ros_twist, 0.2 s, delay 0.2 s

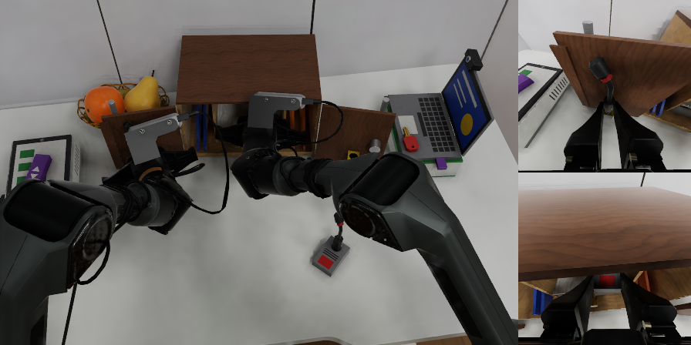R 528 -65 78, 86 -18 -47, -21 -98 -1, 40. L 479 162 78, 83 21 -51, 25 -97 2, 15. Camera -125 36 869, 56 -8 -83, -14 -99 0

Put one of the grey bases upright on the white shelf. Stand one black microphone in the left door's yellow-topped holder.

right_twist: {linear: {x: -0.001, y: 0.000, z: -0.016}, angular: {x: 0.00, y: 0.00, z: 0.00}}
right_gripper: {position: 0.000}
left_twist: {linear: {x: 0.001, y: 0.002, z: 0.001}, angular: {x: 0.00, y: 0.00, z: 0.00}}
left_gripper: {position: 0.000}
